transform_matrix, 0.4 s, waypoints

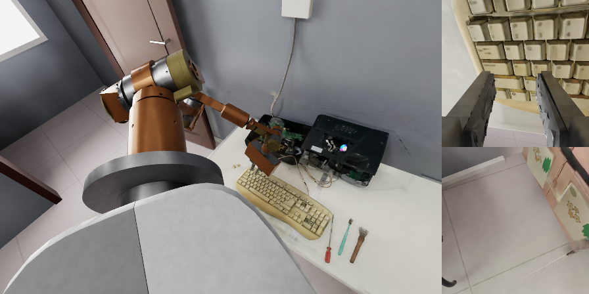R 698 -444 173, 67 -1 -74, 0 -100 2, 84. L 384 583 83, -31 18 -93, 24 -94 -26, 21. Base. Head 65 56. Camera 133 54 952, 15 65 -74, 89 -41 -18
right matrix: 0.743 0.005 0.669 0.698 0.019 -1.000 -0.014 -0.444 0.669 0.023 -0.743 0.173; gripper: 0.084
left matrix: 0.921 0.239 -0.309 0.384 0.302 -0.937 0.177 0.583 -0.247 -0.256 -0.935 0.083; gripper: 0.021
base: 0.000 0.000 0.000
head: 1.138 0.969

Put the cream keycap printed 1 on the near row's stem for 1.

right matrix: 0.743 0.006 0.670 0.698 0.019 -1.000 -0.013 -0.444 0.670 0.022 -0.742 0.173
left matrix: 0.913 0.219 -0.344 0.343 0.299 -0.933 0.199 0.692 -0.278 -0.285 -0.917 0.061
head: 1.137 0.969
